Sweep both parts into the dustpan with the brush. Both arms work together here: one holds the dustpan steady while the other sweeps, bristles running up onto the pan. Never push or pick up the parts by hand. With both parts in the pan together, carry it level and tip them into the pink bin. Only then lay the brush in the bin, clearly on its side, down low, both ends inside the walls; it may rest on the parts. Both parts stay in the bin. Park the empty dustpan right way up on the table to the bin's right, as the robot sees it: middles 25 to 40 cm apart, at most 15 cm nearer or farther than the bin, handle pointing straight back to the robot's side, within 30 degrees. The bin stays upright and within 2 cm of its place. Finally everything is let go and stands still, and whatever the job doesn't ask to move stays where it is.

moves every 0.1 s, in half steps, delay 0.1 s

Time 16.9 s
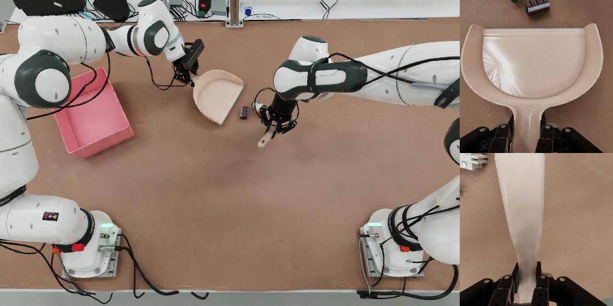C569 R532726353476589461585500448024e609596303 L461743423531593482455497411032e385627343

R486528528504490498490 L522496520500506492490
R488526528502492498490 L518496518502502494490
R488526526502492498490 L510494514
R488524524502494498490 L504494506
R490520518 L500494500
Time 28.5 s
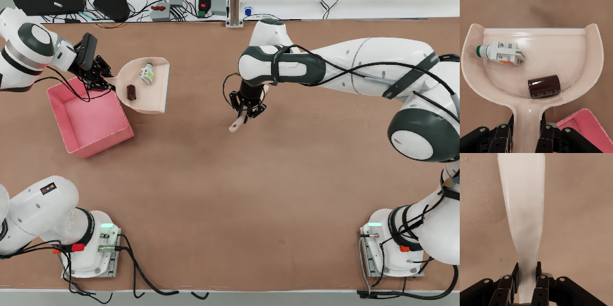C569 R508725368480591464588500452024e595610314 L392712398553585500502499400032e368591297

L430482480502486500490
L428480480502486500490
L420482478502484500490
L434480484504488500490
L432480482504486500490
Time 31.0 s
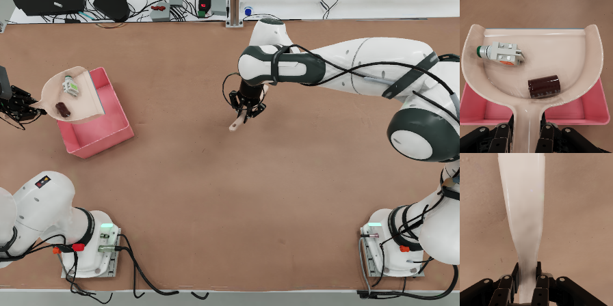C569 R507725368480591464588500452025e594610314 L332714375546585525547501412032e367588285

L468488494
L466488494498500502490
L472488498
L478488500
L482488502
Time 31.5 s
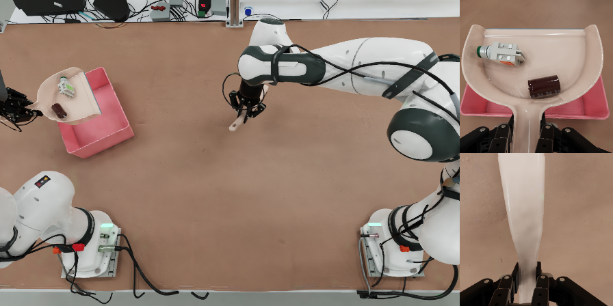C569 R507725368480591464588500452025e594610314 L328714374545585526549501413032e367588284

L484488502498506502490
L484488502498506502490
L486488506
L490490508
L494496508
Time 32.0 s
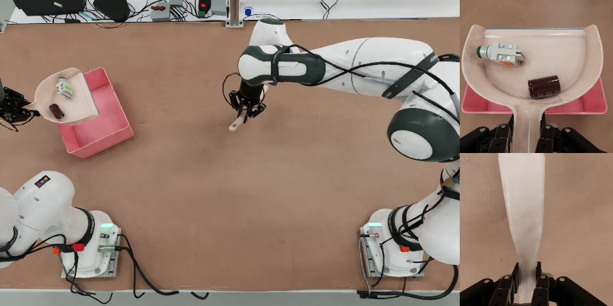C569 R507725368480591464588500452025e594610314 L327712373545586525547501412032e367588284

L498500506
L500504504
L502506502
L502506502
L502504502
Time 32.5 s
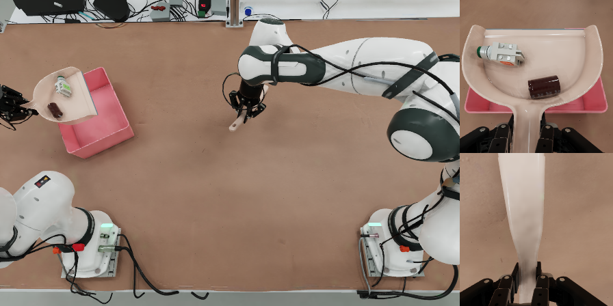C569 R507725368480591464588500452025e594610314 L326712374545586525547501412032e366588284

hold
hold
hold
hold
hold
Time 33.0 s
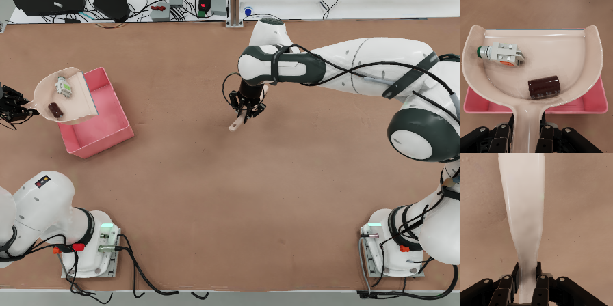C569 R507725368480591464588500452025e594610314 L326712374546586524547500412032e366588285

hold
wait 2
L502514500498498506490
L504528500496498512490
L510558502490498522490
L518584502486500530490
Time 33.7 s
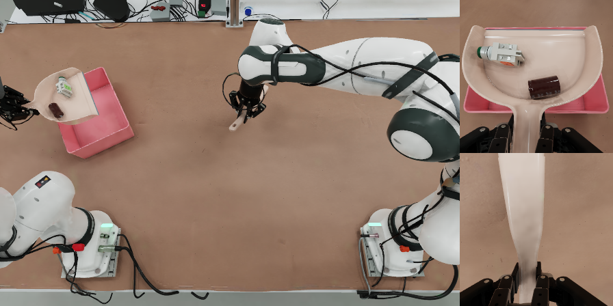C569 R507725368480591464588500452025e594610314 L326713374543587523547500412032e366588285

L522580500488500526490
L524568500484500532490
L518552500482500540490
L514520502478500548490
L520494506478500550490
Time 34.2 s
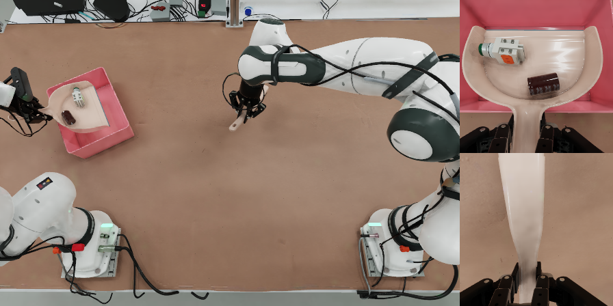C569 R507725368480591464588500452025e594610314 L329725375524596512547499412032e366589288

L522464508480500550490
L522442506480500550490
L520428506482500550490
L520424502480500550490
L514436500484500540490
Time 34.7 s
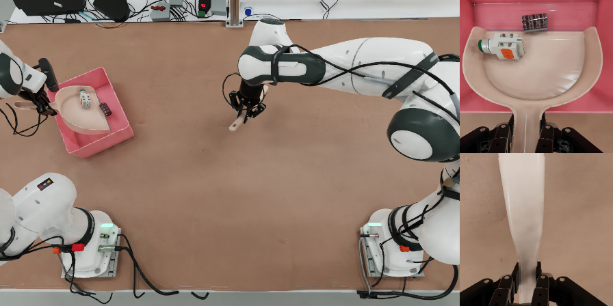C569 R507725368480591464588500452025e594610314 L333720378493600496547500412032e373588287

L510452498488500530490
L502472494492502516490
L498486490494502508490
L496494490
L496498490
